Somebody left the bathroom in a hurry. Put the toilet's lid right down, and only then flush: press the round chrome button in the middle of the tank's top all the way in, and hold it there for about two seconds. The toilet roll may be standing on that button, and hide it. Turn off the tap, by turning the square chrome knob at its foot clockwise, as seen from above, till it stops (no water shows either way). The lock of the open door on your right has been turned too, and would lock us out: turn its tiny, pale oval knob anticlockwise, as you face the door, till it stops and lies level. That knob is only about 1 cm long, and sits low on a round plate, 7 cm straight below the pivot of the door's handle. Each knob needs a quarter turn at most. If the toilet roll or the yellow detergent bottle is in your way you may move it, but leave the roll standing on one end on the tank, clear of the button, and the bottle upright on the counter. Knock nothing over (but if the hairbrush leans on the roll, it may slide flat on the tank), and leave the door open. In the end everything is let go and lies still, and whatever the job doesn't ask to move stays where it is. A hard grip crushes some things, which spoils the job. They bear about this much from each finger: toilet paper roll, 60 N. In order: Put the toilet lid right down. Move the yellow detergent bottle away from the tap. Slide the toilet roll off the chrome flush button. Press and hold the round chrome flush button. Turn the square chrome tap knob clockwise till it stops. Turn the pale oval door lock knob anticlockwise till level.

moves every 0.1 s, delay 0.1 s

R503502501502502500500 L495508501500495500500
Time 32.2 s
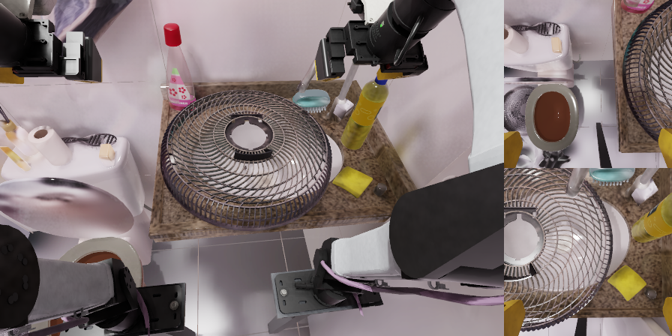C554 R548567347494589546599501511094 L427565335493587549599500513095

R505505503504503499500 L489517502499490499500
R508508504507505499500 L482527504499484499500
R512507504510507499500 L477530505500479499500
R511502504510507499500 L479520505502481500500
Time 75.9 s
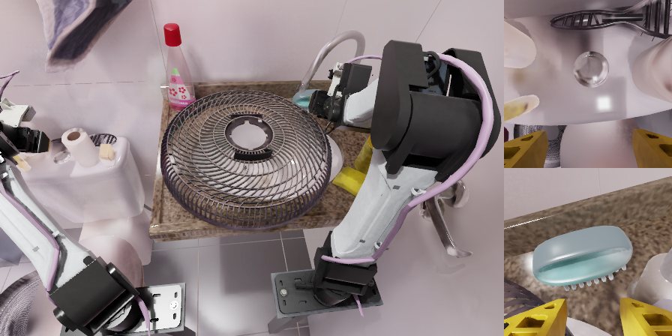C554 R559623396500555583599514491036 L350652370496591541600501507058

R513508479492509495500 L496464500505500503500
R514505478494510494500 L496464501505499503500
R514505480495510494500 L496465501505499503500
R515506484496510494500 L495471503504499503500
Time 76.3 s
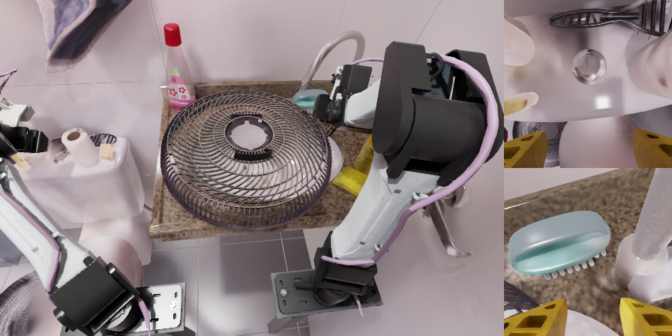C554 R562624392509559580598509483036 L350649370496591541600501507058

R511505491498508495500 L497482502503500502500
R507503497499505497500 L500495501
R501501504502502498500 L501503500
R496499510504500499500 L501504499
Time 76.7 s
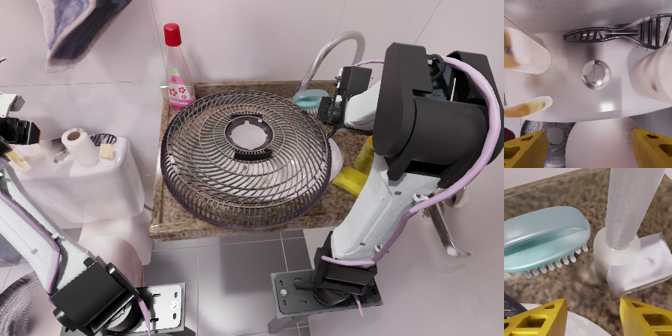C554 R565625391516560578597505477036 L349642371494589545600504507058

R493497515506497500504 L501504499
R492497517507496501500 L501504499
R491494516507496501500 L501504499
R493488518508497501500 L500503500
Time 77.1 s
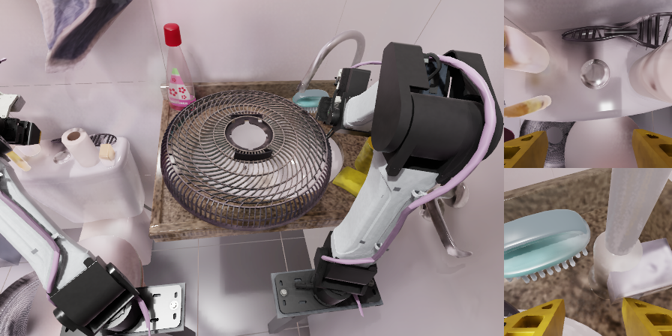C554 R565626392516559579597505477039 L350643370494589545600503507058

R494485520508497500500
R495483521509497500500
R496483519509498499500
R499481519510499499500
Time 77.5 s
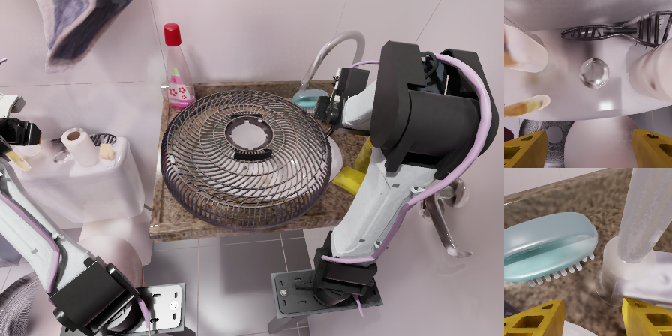C554 R564626394514558580598506479039 L350643370494589544600503507058

R500479519510500498500
R501478519511500498500
R502478519510501497500
R503477519510502497500
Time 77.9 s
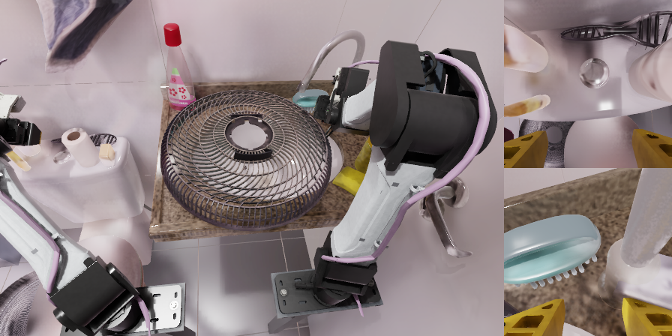C554 R564626395513558581598507480039 L350643370494589544600503507058

R503477519510502497500
R503477519510501497500
R503477519510501497500
R503477519511501497500
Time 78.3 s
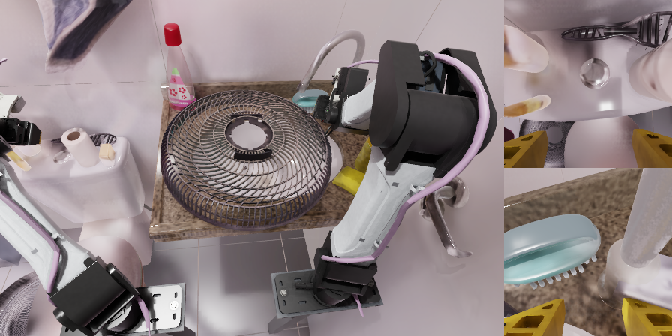C554 R564626395513558580598506479039 L350643370494589545600503507058

R503476519511501497500
R503476519511501497500
R503477519511501497500
R503477519511501497500
R501476508508501498500
R499476497505501499500
R496473483503502499500
R494472468500503499500
R492480456495504499500
R490490451491507500500
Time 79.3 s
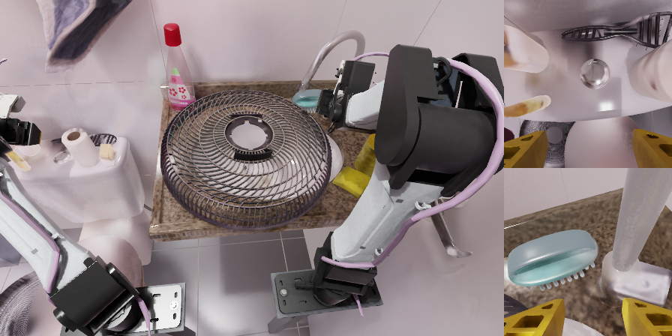C554 R564617391515554583598506479039 L350643370494589545600503507058

R490496449489509500500
R491497447489511499500
R496503460491509499500
R499503459490511499500
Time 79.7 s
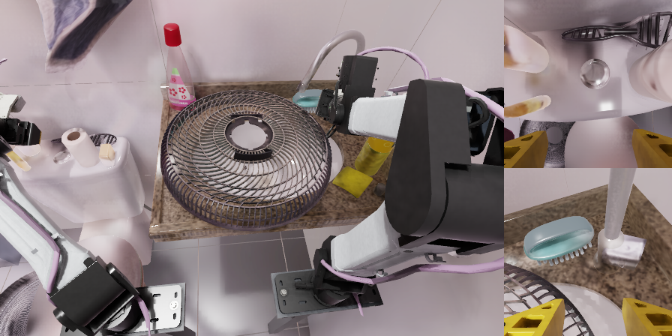C554 R560609378520556580596504473039 L349643370494589545600503507058

R500504456489512498500
R498501447489513498500
R499501458492511498500
R504505456491513496495
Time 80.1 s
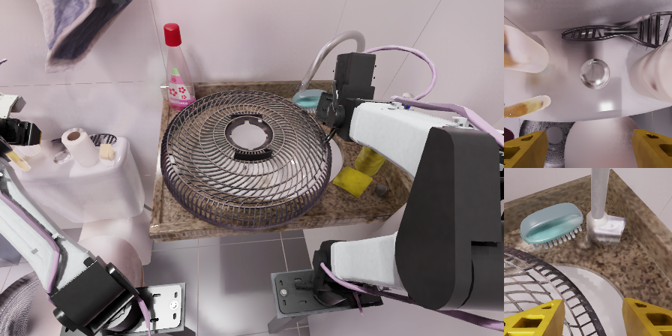C554 R558605368527559576594501466039 L349643370494589545600503507058

R506510453489515495495
R506508446489517494500
R509505442490519492500
R514506440490522491500
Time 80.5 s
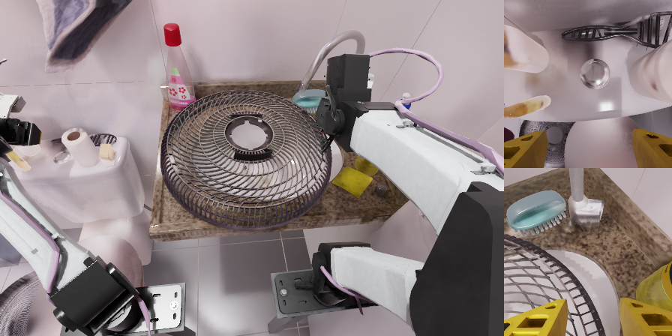C554 R557603357537561570590497456035 L349643370494589545600503507058

R516511446489520491500
R519513444489522489495
R521512442489523487495
R519509451491519488495
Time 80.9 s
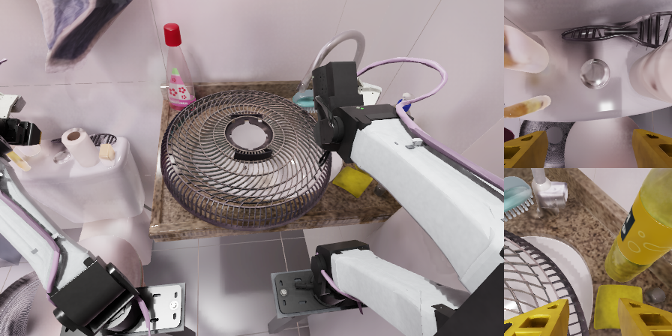C554 R559602344551563559581489443032 L349643370494589545600503507058

R522507449490520486495
R524506446490521483500
R520504456491517485500
R523503455490517483500
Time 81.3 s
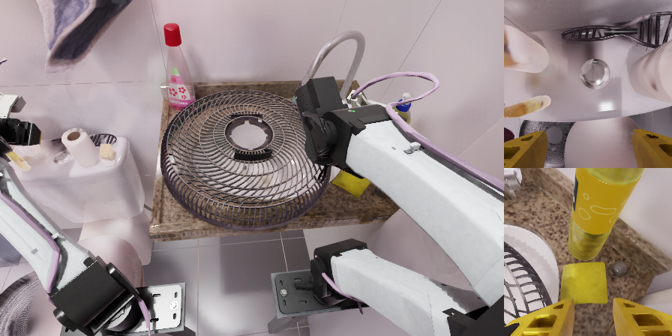C554 R561604333565562545569478432026 L349643370494589545600503507058

R526501453489517481500
R527500451487517478500
R529499450485517476500
R529498452483515475500
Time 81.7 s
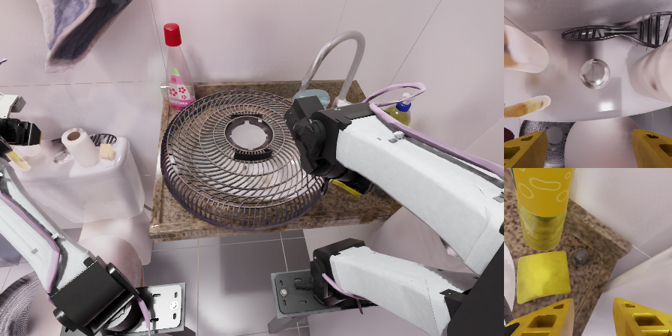C554 R565605324575558532557467425026 L349643370494589545600503507058

R528495456484512476500
R523492465487509480500
R520490470488506482500
R518490475489505483500
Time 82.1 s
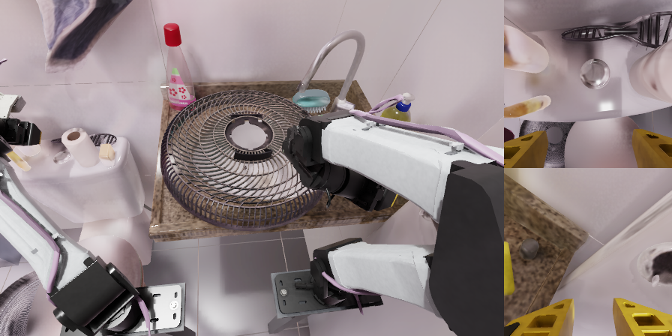C554 R571607313588547511538448423026 L349643370494589545600503507058

R517491476488504484500
R514490480489502486500
R512489483490501487500
R512489484490500488500
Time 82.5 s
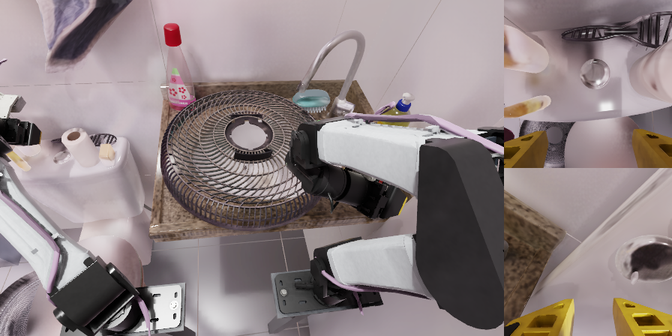C554 R574607309592540504528442423026 L349643370494589545600503507058

R512490483488501488500
R511490483488500488500
R510490485488500489500
R509489487489499490500
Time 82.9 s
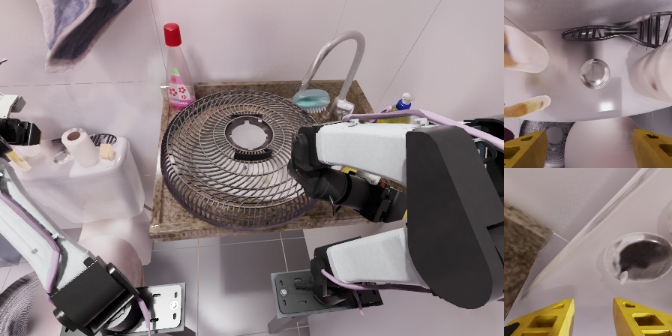C554 R576608306594535499523438425026 L349643370494589545600503507058

R508488489491498492500
R506489491491497492500
R505489491491497493500
R505489491491497493500
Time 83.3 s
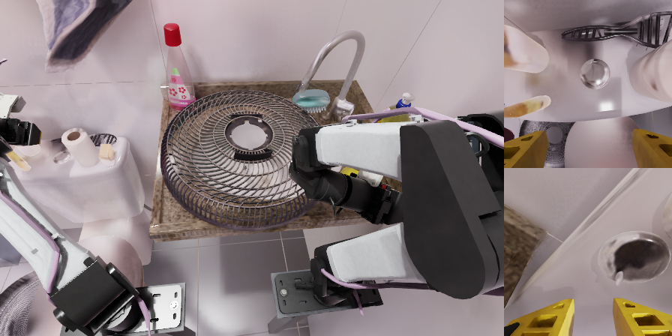C554 R576607306594534498521438425026 L349643370494589545600503507058

R505489491490497493500
R504490492491498494500
R503492495493498496500
R502494496495499497500
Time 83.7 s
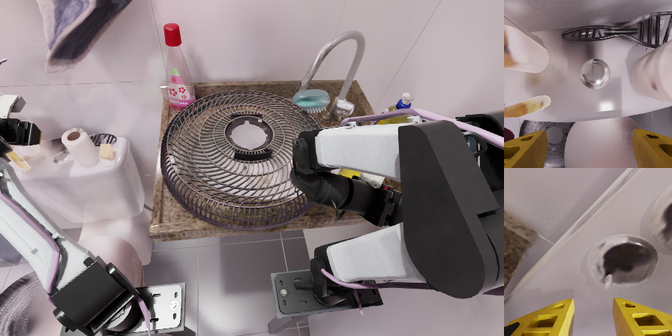C554 R577606304596530498519434428026 L349643370494589545600503507058

R501497497496499499500
R500499498
hold
hold
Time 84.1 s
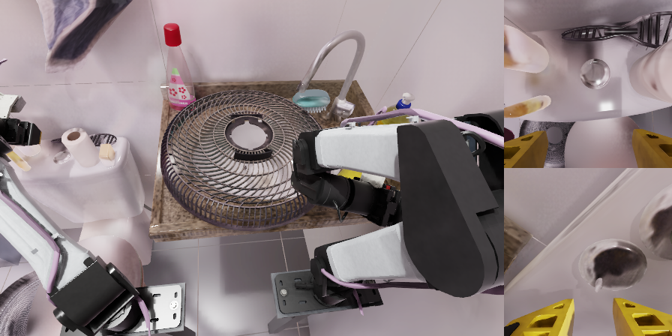C554 R578604303596527498518430430026 L349643370494589545600503507058

hold
R503501499
R505500498
R508501498
R509501500
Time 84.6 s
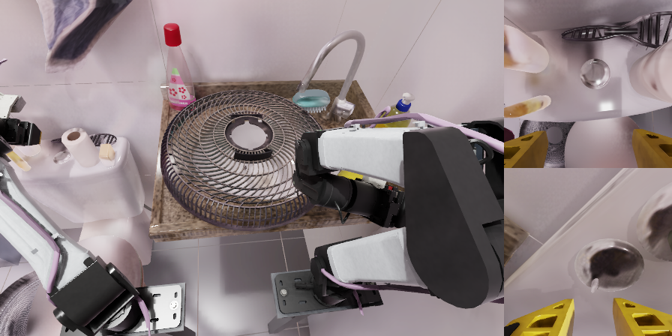C554 R578604303596528497518429432026 L349643370494589545600503507058

R509502502
R508502505
R508503506
R507503507
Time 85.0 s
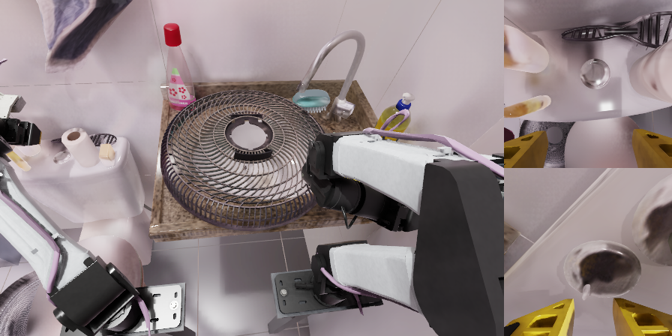C554 R581604301596529496518429432026 L349643370494589545600503507058

R506502507502498498500
R504500508502498498500
R503500508503499498500
R502499507504499499500
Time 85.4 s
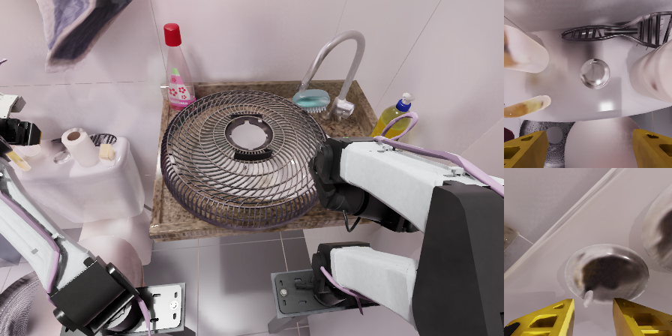C554 R583605301596529496519428433026 L349643370494589545600503507058

R501500506504500499500
R501500505504500499495
R501500505504500499495
R501500504504500499490
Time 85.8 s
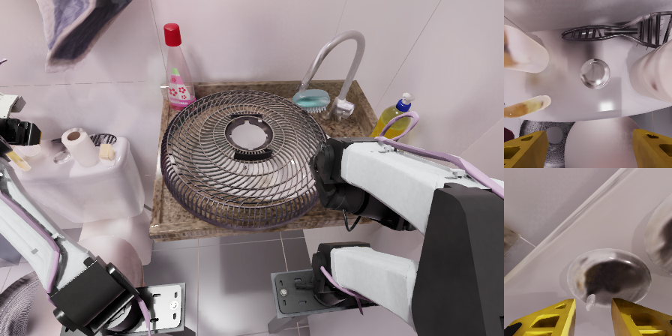C554 R583605301596528497519428433024 L349643370494589545600503507058

R500500503503500500490
R500500502502500500491
R500500501501500500493
R500500500500500500494
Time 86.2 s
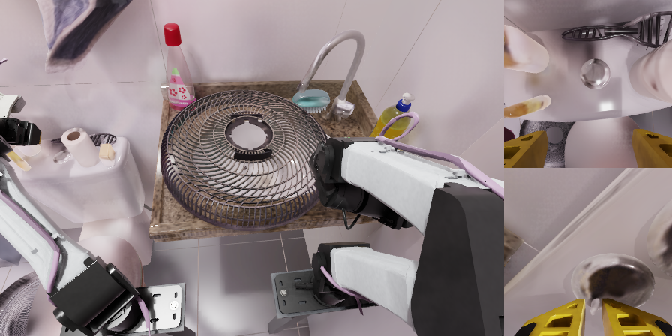C554 R583605302596528498519430431011 L349643370494589545600503507058

R500500501501500500495
R500501501501500500495
R500500501501500500495
R500500501501500500505
hold
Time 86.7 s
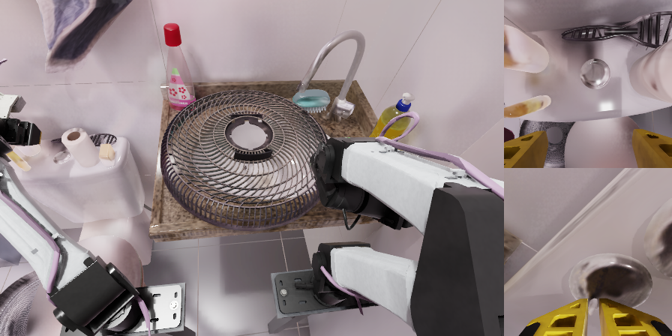C554 R583605302596527498518430431007 L349643370494589545600503507058

hold
hold
R500501501494498501500
R499500501488496501500
R499500501476493501500
